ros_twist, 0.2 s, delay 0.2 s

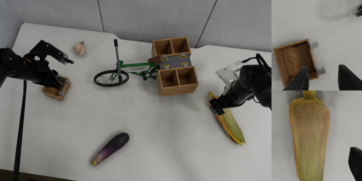R 361 -266 88, -3 -1 -100, 55 -84 0, 88. L 361 307 161, 29 -21 -93, -46 -89 6, 31. Camera 76 7 865, 36 5 -93, 13 -99 0

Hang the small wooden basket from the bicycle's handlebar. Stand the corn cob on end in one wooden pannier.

right_twist: {linear: {x: 0.000, y: -0.001, z: -0.002}, angular: {x: 0.00, y: 0.00, z: 0.00}}
right_gripper: {position: 0.088}
left_twist: {linear: {x: 0.004, y: 0.074, z: -0.106}, angular: {x: 0.08, y: -0.01, z: 0.25}}
left_gripper: {position: 0.032}
